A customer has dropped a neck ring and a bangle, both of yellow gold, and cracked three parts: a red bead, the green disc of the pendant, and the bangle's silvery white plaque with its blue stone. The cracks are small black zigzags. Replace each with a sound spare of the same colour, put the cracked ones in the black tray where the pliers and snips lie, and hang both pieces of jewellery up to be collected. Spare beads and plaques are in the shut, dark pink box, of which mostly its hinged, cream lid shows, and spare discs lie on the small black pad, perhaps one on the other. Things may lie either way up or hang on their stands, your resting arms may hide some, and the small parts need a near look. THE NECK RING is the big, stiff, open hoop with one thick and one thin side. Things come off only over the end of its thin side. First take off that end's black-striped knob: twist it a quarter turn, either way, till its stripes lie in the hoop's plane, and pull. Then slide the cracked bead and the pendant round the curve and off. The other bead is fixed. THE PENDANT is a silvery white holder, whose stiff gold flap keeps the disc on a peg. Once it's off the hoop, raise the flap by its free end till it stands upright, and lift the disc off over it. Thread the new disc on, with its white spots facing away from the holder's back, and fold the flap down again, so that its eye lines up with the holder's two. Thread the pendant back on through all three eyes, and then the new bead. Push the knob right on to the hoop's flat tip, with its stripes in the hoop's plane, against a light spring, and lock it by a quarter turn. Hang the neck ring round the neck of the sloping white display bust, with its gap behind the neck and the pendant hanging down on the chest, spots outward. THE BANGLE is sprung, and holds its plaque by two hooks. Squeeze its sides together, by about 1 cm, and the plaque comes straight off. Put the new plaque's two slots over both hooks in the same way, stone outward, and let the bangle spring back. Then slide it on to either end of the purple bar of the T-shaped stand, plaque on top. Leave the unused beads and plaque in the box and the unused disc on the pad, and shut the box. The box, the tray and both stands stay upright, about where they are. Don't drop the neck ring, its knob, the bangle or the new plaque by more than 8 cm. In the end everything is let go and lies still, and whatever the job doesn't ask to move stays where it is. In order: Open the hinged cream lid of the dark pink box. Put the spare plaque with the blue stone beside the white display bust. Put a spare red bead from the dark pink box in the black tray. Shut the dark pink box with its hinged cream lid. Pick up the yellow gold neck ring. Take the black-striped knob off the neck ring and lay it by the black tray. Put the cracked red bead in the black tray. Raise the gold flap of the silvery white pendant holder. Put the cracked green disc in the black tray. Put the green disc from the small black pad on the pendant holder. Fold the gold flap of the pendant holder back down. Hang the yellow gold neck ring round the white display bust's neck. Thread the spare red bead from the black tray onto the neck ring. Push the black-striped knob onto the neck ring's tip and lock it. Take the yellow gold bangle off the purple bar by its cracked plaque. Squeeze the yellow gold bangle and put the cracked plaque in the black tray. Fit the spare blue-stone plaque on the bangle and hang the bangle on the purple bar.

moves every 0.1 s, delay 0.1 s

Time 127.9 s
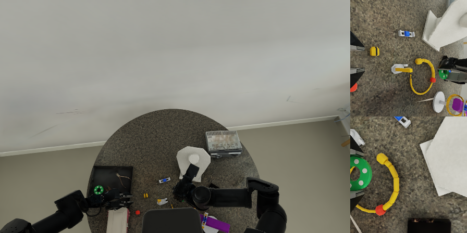C561 R509822314501600500586499450049e589745291 L449823311575564516520502402025e374728252

R475500492500502501490 L505503494
R471500491500505500490e472504511 L500502498
R462499487500505500490e464504513
R474498495
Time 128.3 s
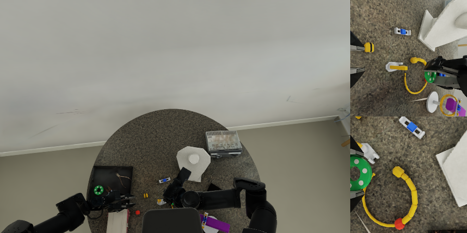C561 R498822310500600499583499444049e579749293 L451824310577562517521500402025e374729252

R474499494501502500490
R472500493500504500490
R468499489499503501490e468498509
R474500491500503501490e472494511
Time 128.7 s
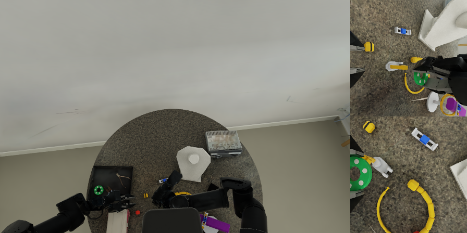C561 R487822307500600499580500441049e568750295 L451824310577562517521500402025e374729252

R485498500
R488500499501501500490
R489503499
R487504496500501500490e484495506
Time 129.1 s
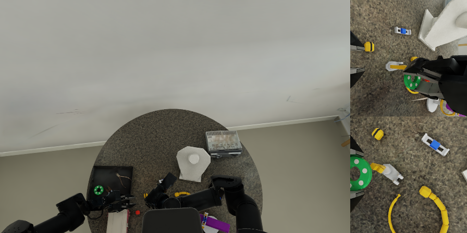C561 R481822306500600500579500438049e561749298 L451824310577562517521500402025e374729252

R490504497e486493508
R492500501501500500490
R493500501
R493502499500501500490
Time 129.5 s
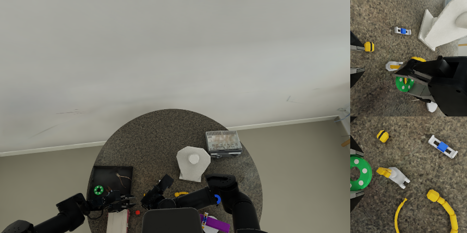C561 R477823304500600500578500438049e556748299 L451824310577562517521500402025e374729252

R493502499
R493502498500502500490e490495504
R495501499e492493506
R497499502
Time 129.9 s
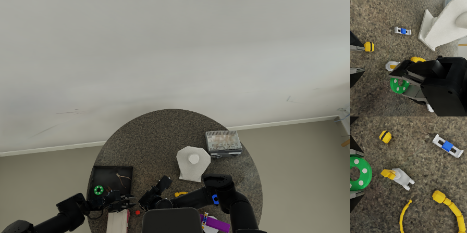C561 R475824303500600499577499436049e553748299 L451824310577562517521500402025e374729252

R499499503
hold
R499499502
R499499502
hold
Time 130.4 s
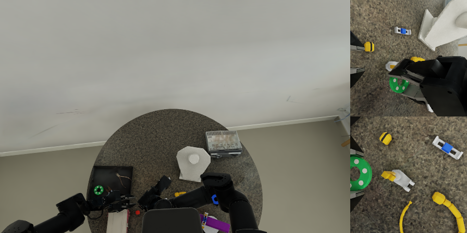C561 R475824304500600500577500436049e553747300 L451824310577562517521500402025e374729252

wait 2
R507500507
R514501514500499500490
R518501519
R517500519501499500490
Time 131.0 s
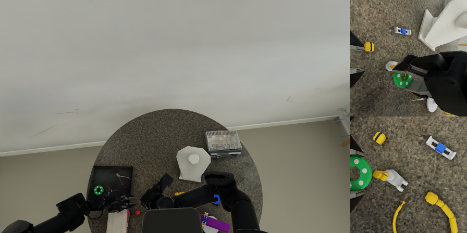C561 R478825307500600500577500437049e555746301 L451824310577562517521500402025e374729252

R511505512
R505509505
R503511500
R504511499
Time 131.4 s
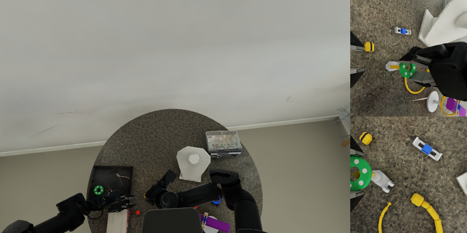C561 R482827312500600501578501437049e559745301 L451824310577562517521500402025e374729252

R504511498
R503511498
R502511498
R501511498
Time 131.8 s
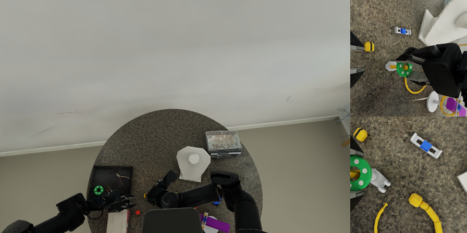C561 R482830312500600501578501437049e559746300 L451824310577562517521500402025e374729252

R500511497
R500511497
R500512497
R501512497
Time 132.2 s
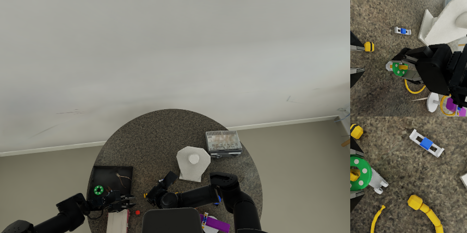C561 R482834312500600501578501437049e558748299 L451824310577562517521500402025e374729252

R501512497
R500512497
R500512497
R500511497
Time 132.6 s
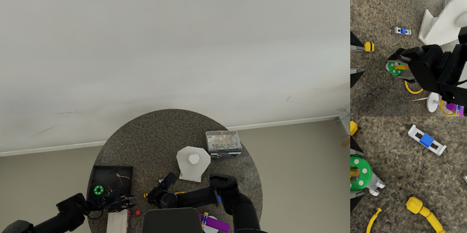C561 R482839312500600501578501437049e557749298 L451824310577562517521500402025e374729252

R500509497
R500508497e500508492
R500508497e500509491
R500509496
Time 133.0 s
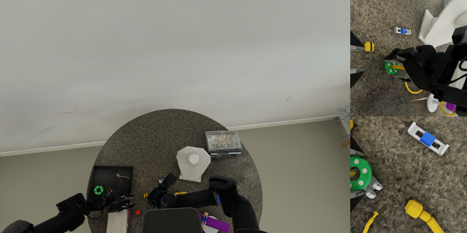C561 R482842312500600501578501437049e556751296 L451824310577562517521500402025e374729252

R501506498
R499502499
hold
hold
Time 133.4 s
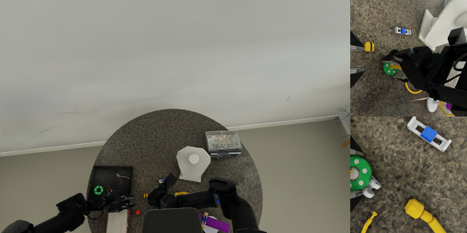C561 R483844312500600501578500437049e556752295 L451824310577562517521500402025e374729252

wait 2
R500500499499500500517
R500500499499500500517
R500500500500500500515
R500501499500500500505
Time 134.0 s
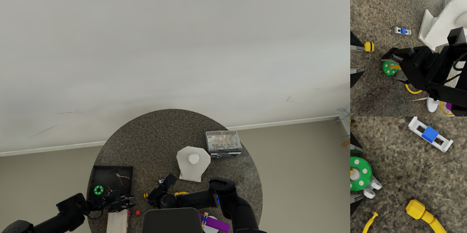C561 R482844311500600500578500437063e556752295 L451824310577562517521500402025e374729252

R501501499
R501500500
hold
R500486500 L495493498
R500471500 L489486497
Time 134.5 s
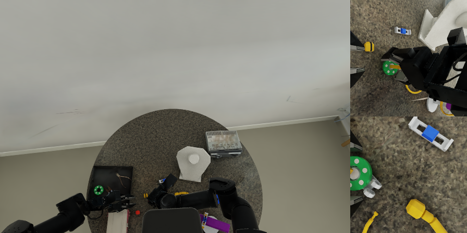C561 R483843311500600500578500437065e556752295 L451824309577562517521500402025e374729252

R499467502 L505491499
R499470504 L526499502
R500475503 L537501502500500499500
R505481503501496501500 L536501502
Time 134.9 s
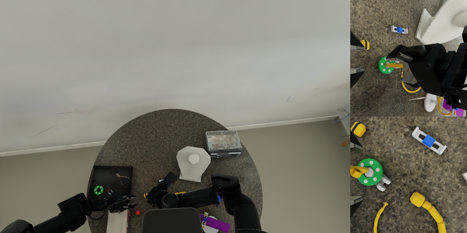C561 R483832311500600500578499437065e560749298 L455822309576562517522500402025e374729252

R512487504501493500500 L536502502
R517490504500492500500 L537502502
R521494504500489500494 L534502502500499499500
R523498504500488500494 L529502502
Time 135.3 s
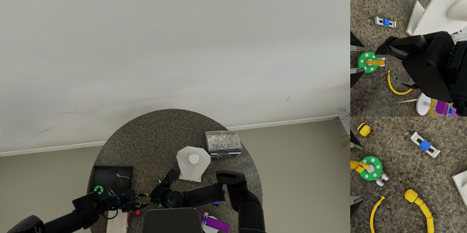C561 R487827311499600500584500445065e565745300 L469824310576562518523500403025e378735255

R523500505501490499500 L524502500
R515499504501494500500 L515501500
R512499503500494500500 L506499500e503506497
R511499502500493500500e509488506 Le501503496
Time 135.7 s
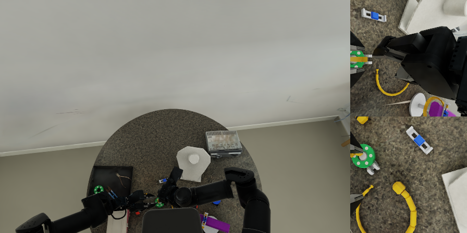C561 R494827312500600500590500456060e573741302 L477824310577562518523500403025e381739257

R512499503501494500500e508488506
R510499503501495500500
R509499502500496500500
R508499501500497500500
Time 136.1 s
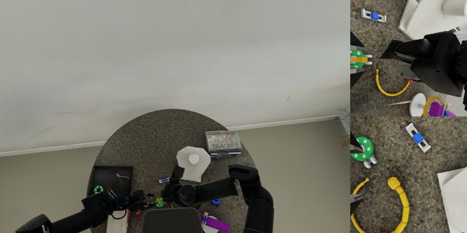C561 R498827313499600500593501463060e576738303 L477824310577562518523500403025e381739256

R507500501500497500500
R507500501500496500500
R505500501500497499500
R503499501
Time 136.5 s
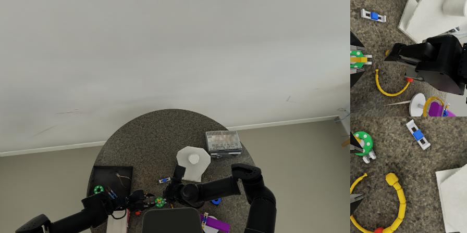C561 R500827313500600500595500468060e578736303 L477824310577561518523500403025e381739256

hold
hold
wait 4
R514500502500492500492 L508508502500501500500
R528500503501484500492 L515516503
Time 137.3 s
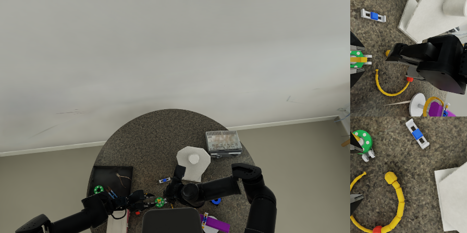C561 R501827313500600499596500471059e579735304 L477824310577561518523500403025e381740256

R538500508501483500491 L514514502
R537499508500483500495 L507508501
R523499507501491500500 L502504501500501501475
R510499506e507499497 L500502500500501501475
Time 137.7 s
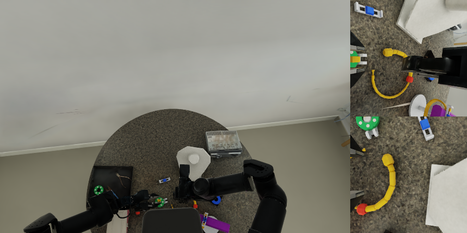C561 R513827314500600500600500494050e587729304 L482828311577561517522500402020e385744258

L499501500500500500485
L499501500500500500492
L499501500500500500492
L500500500500500500492
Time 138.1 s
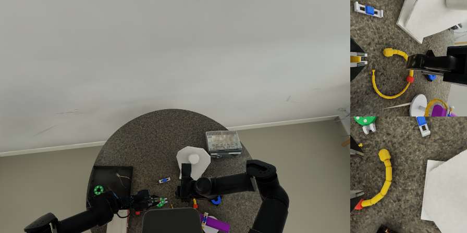C561 R515826315500600501600500495049e589728303 L482829311577562517522500402009e385744259

R512500502500493500495 L503501500498500508492
R526500503500485500495 L506502501497500515492
R535500508501483499493 L508502501496500518492
R536500510501484499495 L508503501496500518492
R535499509501484499494 L508503501496501519492
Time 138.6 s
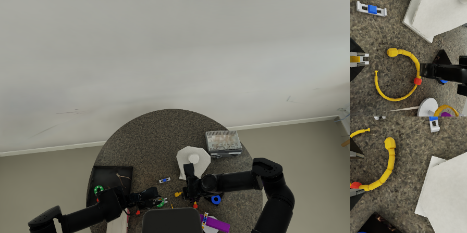C561 R524827315499600500599501516043e593723303 L484829312563576514522499403009e388745264

R536499509501484499500e515489494 L508504501496501519492
R535500508500484499494e514491494 L507504501496501518492
R530501507500487499500 L507504501497500516492
R521500506501491500500 L505503501498500511492e525511513
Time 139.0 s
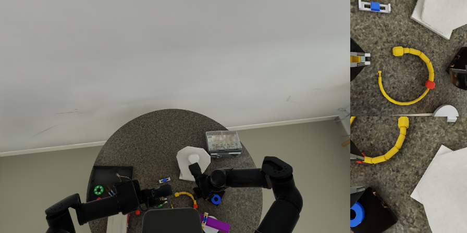C561 R537827317499600500592501539037e598719301 L487830312541591509522500402009e399749274

R517503504501493500500 L505503501498500510492
R515505503500494499500 L504504501497500510492
R514506503500494499500 L504504501497500509492
R511505504500496500500 L503503501498500507492
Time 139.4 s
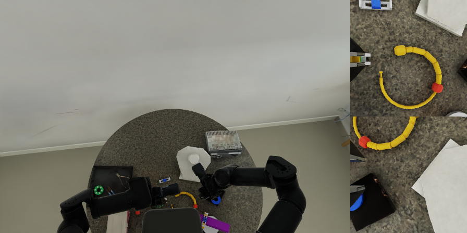C561 R543828318500600500587500549035e600717300 L488832313527596506522500402009e410752280

R508504502500497500500 L504504501498500510492
R507503502 L505505501498500512492
R505503501500498499500 L505505501498500511492
R504502502 L504505501497500511492e531491522
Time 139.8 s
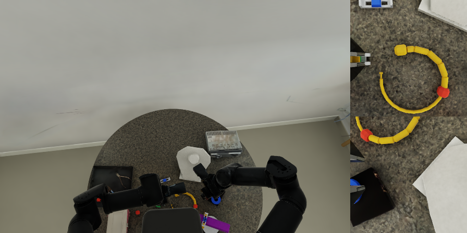C561 R546830318499600500585500553035e600717300 L490833313513599503522500402009e421753286

R502501502 L504505501497500513492e534480532
L502504504498501513492
L500502506500501508492
L499500505
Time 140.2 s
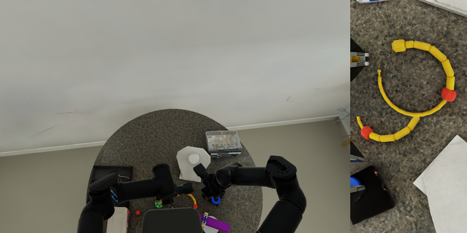C561 R546830318500600500585500553035e600717300 L491835312498600499522499402009e432749294

L499500502500500500514
L500500501500500500509
L500500501500500500507
hold
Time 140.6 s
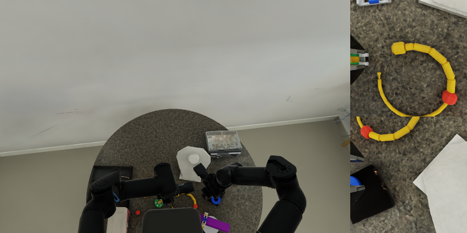C561 R546830318500600500585500553035e600717300 L491835313496600499521500402017e434748296

hold
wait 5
L497501499502500493500
L494503498504500485500
L486506497504499483500
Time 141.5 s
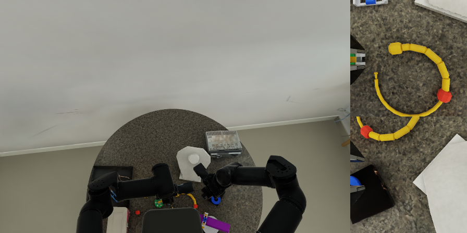C561 R546830319500600500584500553035e600717300 L492835313505600501521500402017e429747295

L486506495503500483500
L487506495503500483500e451489483
L487506495504500483500
L486506497504500484500
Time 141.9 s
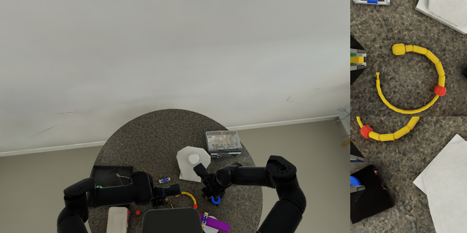C561 R546830319500600500584500553035e600717300 L489836313531595507522500402017e408744288

L486506495503500484500
L486507494503499484500
L486507493503499483500
L489507494501499491500
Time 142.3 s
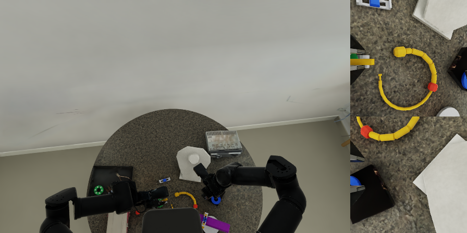C561 R546830319500600500584500553035e600717300 L486837313554583512521500402017e395742279

L491506495
L500500499500500500483
L500500500500500500483
L499500500500500500491
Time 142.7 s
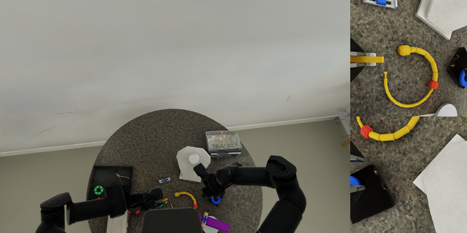C561 R546830319500600500584500553035e600717300 L484839311558581513522500402009e392742275

L499500500500500500492
L499500500501500500492
L500500500501500500492
L500501500498500508492
